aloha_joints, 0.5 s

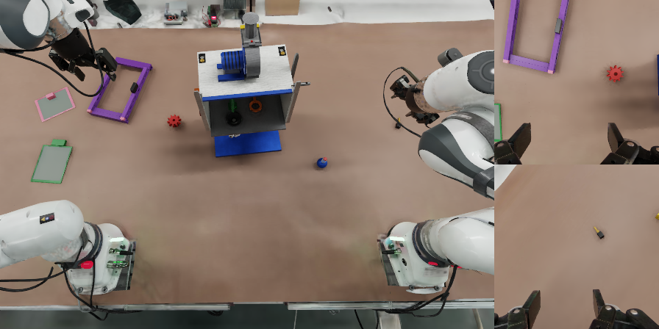R joints 14 -48 12 -164 -16 136 88, 365 -424 301, 42 -19 -89, -76 -61 -23, 60. L joints 18 -23 -26 -133 -8 116 -3, 439 452 332, 0 0 -100, 0 -100 0, 84. Camera -51 23 935, 35 0 -94, 0 -100 -1
[0.308, -0.407, -0.453, -2.323, -0.133, 2.016, -0.047, 0.98, 0.236, -0.833, 0.206, -2.866, -0.280, 2.369, 1.541, 0.70]

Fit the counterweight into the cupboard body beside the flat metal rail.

[0.304, -0.424, -0.451, -2.336, -0.136, 2.019, -0.045, 0.97, 0.144, -0.818, 0.088, -2.956, -0.290, 2.406, 1.480, 0.70]
